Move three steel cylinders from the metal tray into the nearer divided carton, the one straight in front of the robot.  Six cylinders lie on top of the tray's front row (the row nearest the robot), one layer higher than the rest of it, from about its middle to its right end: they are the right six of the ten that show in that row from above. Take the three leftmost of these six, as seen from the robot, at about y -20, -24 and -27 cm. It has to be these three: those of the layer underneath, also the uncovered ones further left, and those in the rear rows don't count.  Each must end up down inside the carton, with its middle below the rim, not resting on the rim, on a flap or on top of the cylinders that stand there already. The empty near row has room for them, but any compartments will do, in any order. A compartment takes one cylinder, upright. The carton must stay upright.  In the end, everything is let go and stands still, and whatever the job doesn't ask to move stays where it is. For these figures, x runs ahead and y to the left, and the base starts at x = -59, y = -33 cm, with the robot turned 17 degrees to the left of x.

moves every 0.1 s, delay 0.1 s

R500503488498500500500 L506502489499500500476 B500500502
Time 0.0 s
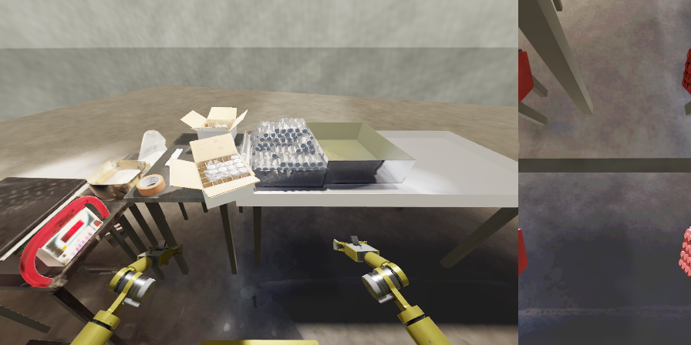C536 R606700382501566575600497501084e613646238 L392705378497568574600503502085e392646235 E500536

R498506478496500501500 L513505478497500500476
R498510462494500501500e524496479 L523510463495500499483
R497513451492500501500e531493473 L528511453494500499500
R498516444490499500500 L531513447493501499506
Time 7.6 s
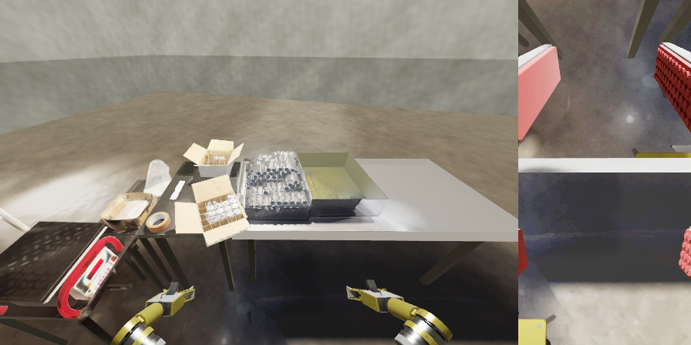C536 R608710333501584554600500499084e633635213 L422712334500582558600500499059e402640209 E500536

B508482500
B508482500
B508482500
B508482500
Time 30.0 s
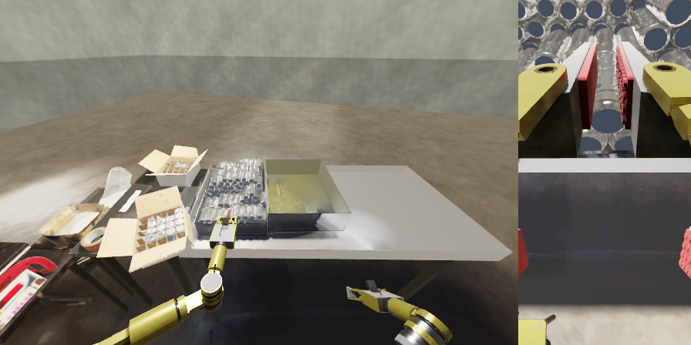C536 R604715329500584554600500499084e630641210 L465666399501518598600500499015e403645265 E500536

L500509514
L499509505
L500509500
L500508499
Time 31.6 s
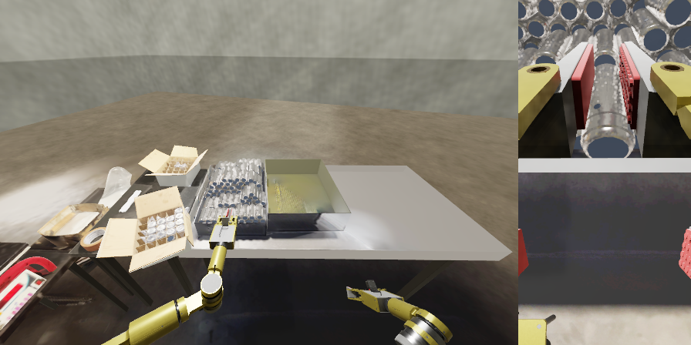C536 R604715329500584554600500499084e630641210 L465665395501518598600500499016e404646261 E500536

hold
L500499493500500500538
L500499486501500500538
L500505486501500500529
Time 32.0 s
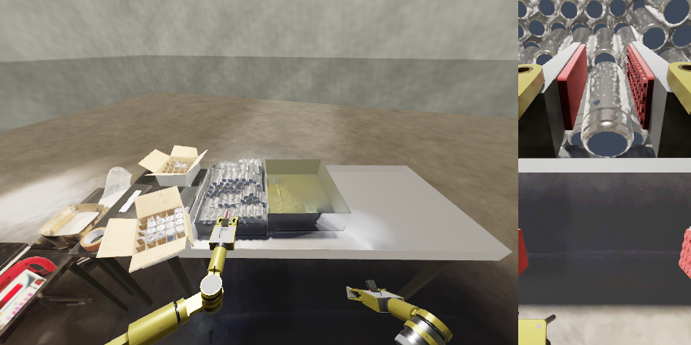C536 R604715329500584554600500499084e630641210 L465665392501518598600500499045e403647260 E500536

L500512489500500500510
L500517495
L500520500
L500515503
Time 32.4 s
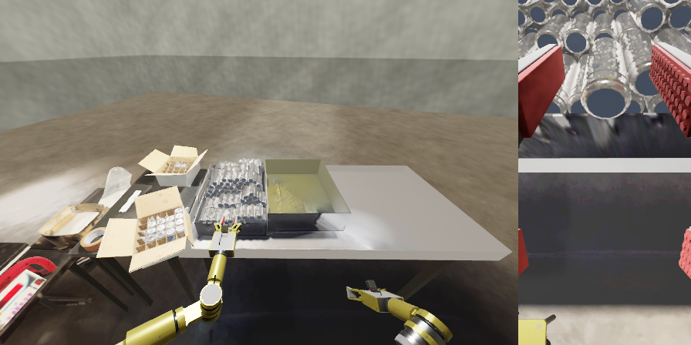C536 R604715329500584554600500499084e630641210 L465672389501518598600500499054e403648258 E500536

L500511503e505499500
L500505502e504500498
hold
hold
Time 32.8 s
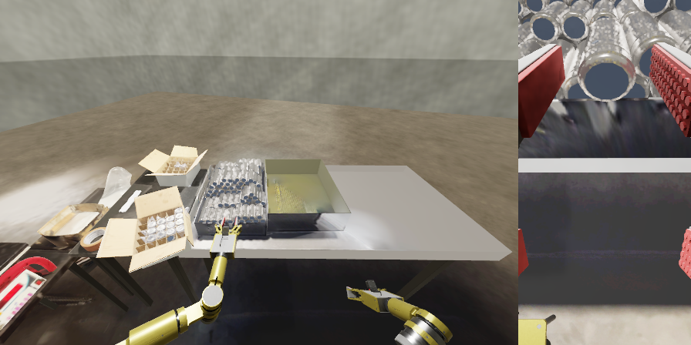C536 R604715329500584554600500499084e630641210 L465674390501517598600500499054e404647259 E500536

hold
L500502499500500500460
L500503499500500500460
L500502500500500500460
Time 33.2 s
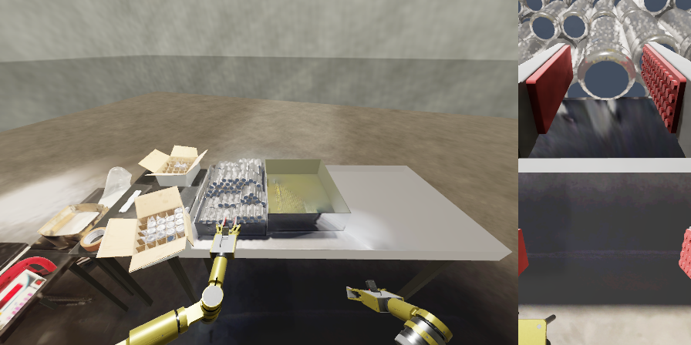C536 R604715329500584554600500499084e630641210 L465675390501517598600500499032e404647259 E500536

L500500500500500500469
L500500500500500500469
L500500500500500500469
L500489500496500500490
L500479500491500500490
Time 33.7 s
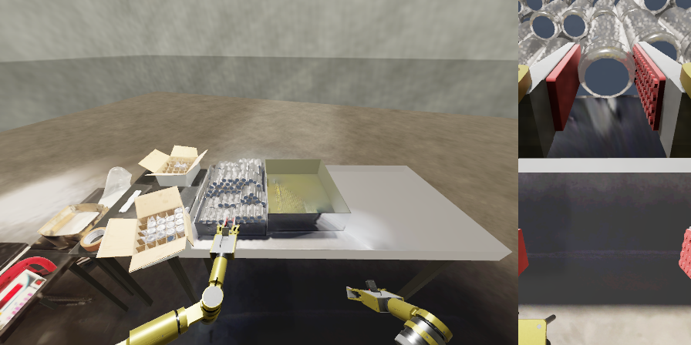C536 R604715329500584554600500499084e630641210 L465674390501520598600501498032e405647258 E500536

L500469500489499499490
L501464500487499499490
L499463499486499498490
L497462499486499498490e514490527
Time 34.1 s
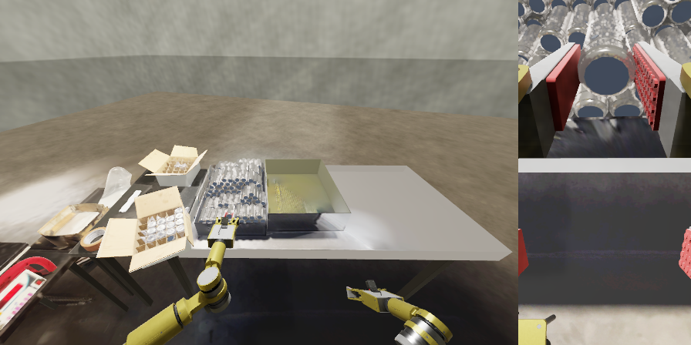C536 R604715329500584554600500499084e630641210 L464662389500539592600502499032e411646258 E500536

L484466495484497498490e508486537
L474466493483496498490
L460472488481493496490
L452476485480491496490e506476543
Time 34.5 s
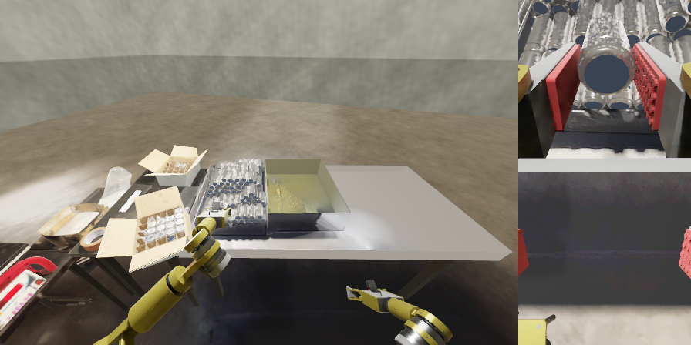C536 R605715329500584554600500499084e630641210 L452650385495563577600500506032e417640272 E500536

L449480483479491496490e496471549
L448479484480491497490
L450484482480491496490
L452487479480491494490e485468539
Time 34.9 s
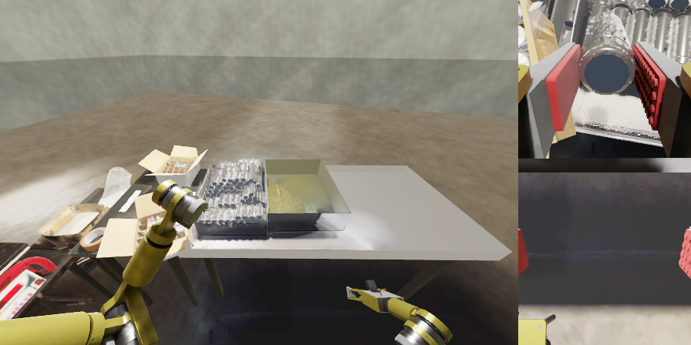C536 R604715329500584554600500499084e630641210 L430644376490585551598500519032e417628288 E500536

L452491476480490494490e475470536
L450494476480490495490
L454499473480491493490
L455501472480491492490
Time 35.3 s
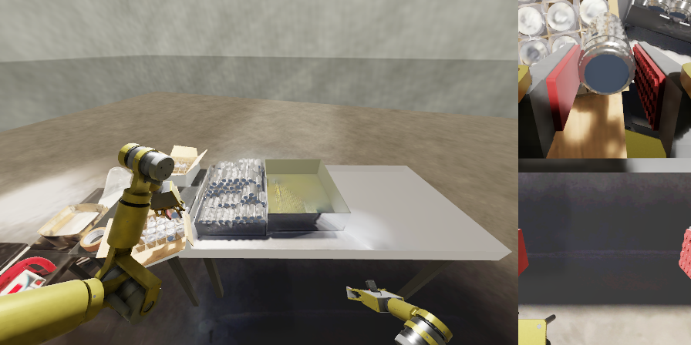C536 R604715329500584554600500499084e630641210 L411643364493597521594499533032e409617300 E500536

L459502474482491493490e470482515
L463502476484492494490e468485512
L467504481487495496490
L472506486490498496490
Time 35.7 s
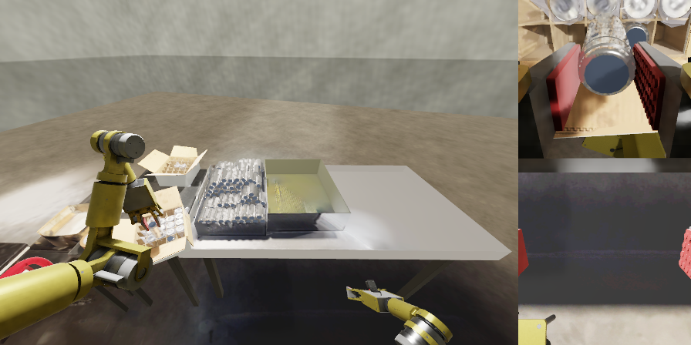C536 R604715329500584554600500499084e630641210 L395645354501600496590500543032e399611305 E500536

L481506490493499497490
L487504494496499498490
L494502497
L497500499
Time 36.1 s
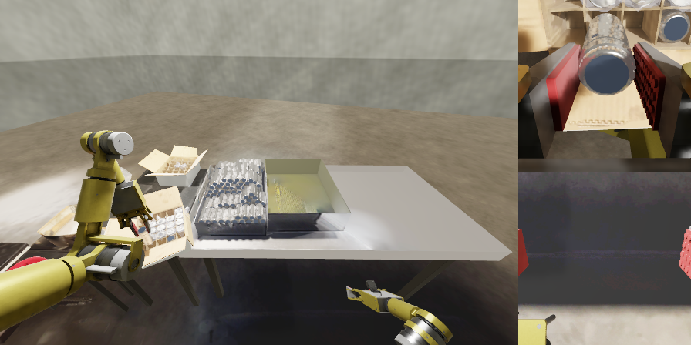C536 R604715329500584554600500499084e630641210 L389647351505599489590500544032e394610306 E500536

hold
hold
L500504501499500499490
L500507501497500498490
L500508500497501499490
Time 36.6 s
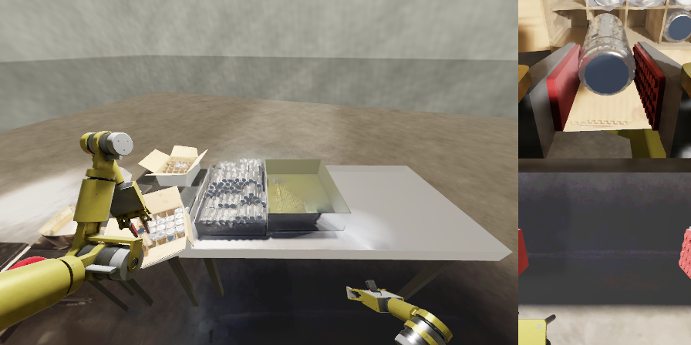C536 R604715329500584554600500499084e630641210 L389649351506599487590500543032e394610306 E500536

L499508500498501499490
L499509500
L499509500
L500506500
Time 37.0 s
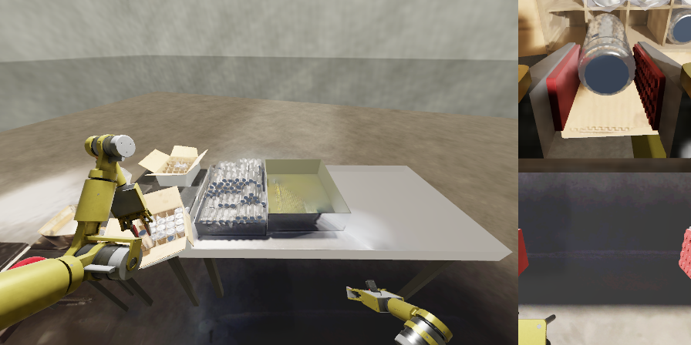C536 R604715329500584554600500499084e630641210 L389652351507599486591500543032e393610305 E500536

L500506500
L500508500
L500506499
L500506499
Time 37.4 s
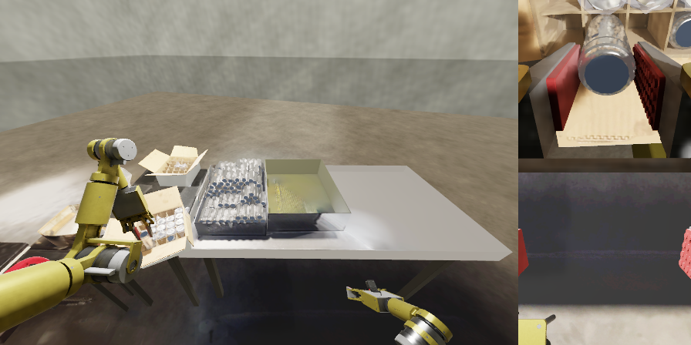C536 R604715329500584554600500499084e630641210 L389655351507599485591500543032e393612304 E500536

L500508500
L500506500
L499506500
L499508500
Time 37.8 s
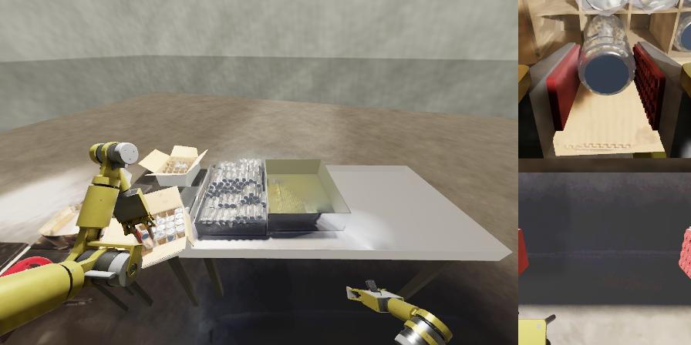C536 R604715329500584554600500499084e630641210 L389658351508599485591499543032e393614303 E500536

L500506500
L500506499
L500508500
L500506500
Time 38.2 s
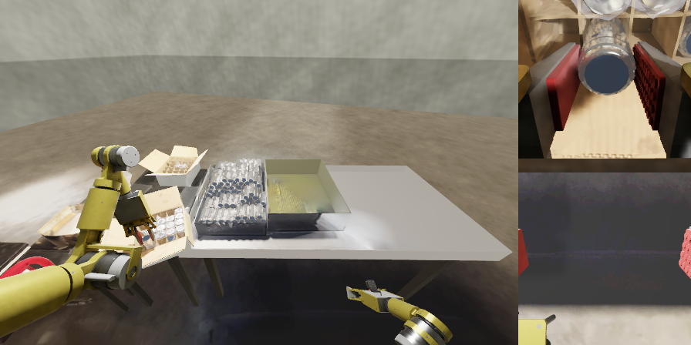C536 R604715329500584554600500499084e630641210 L389661351508599486590499543032e392615302 E500536

L500505499e494503497
L500508500e494504496
L499506500
L499506499
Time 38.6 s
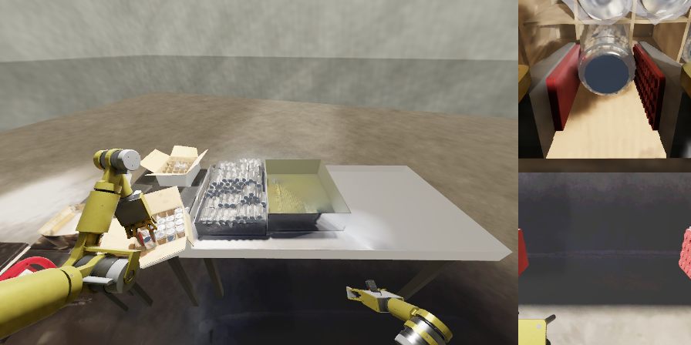C536 R604715329500584554600500499084e630641210 L389664351507599485590499543032e391616301 E500536

L499508499
L500505500
L500506500
L500508500
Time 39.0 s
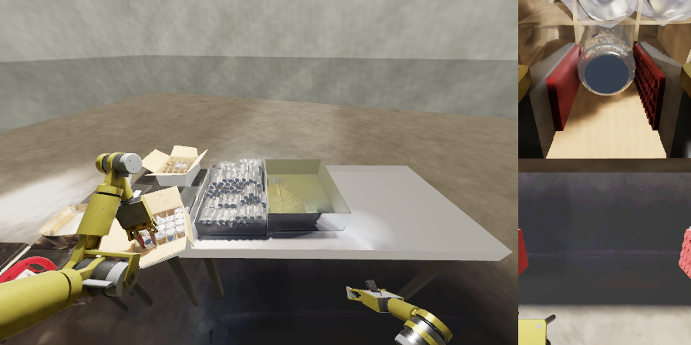C536 R604715329500584554600500499084e630641210 L389666351508599486590499543032e391618300 E500536

L500505500
hold
hold
hold
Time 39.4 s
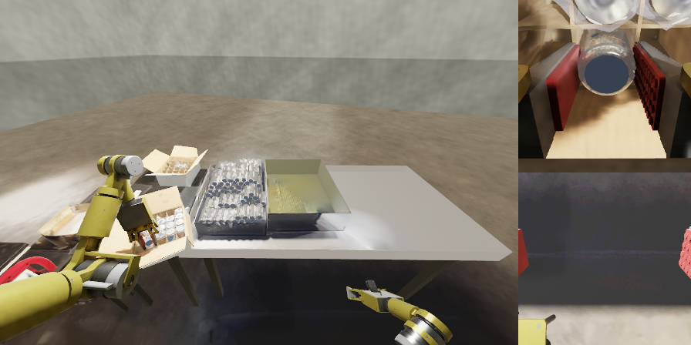C536 R604715329500584554600500499084e630641210 L389668351508599485590500543032e391618300 E500536

L500499500500500500514
L500499500500500500513
L500499500500500500513
L500500500500500500507
hold
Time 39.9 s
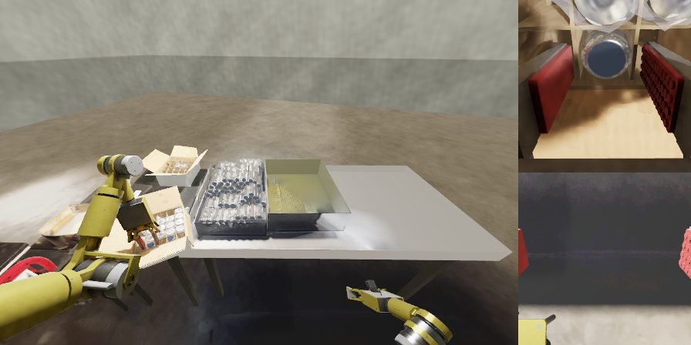C536 R604715329500584554600500499084e630641210 L389668351507599485590499543044e391618300 E500536

hold
hold
L500488500500500500517
L500477500500500500517
L511469508505501502513
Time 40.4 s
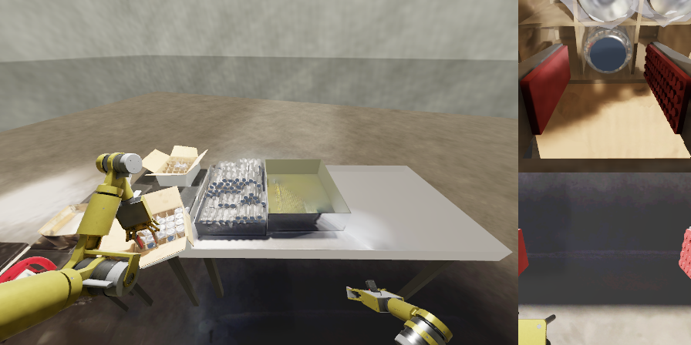C536 R604715329500584554600500499084e630641210 L389663351507599485591500542057e393617301 E500536

L521466514510503504500
L537477523516506505500
L548489530521507507500
L552495529522508507500
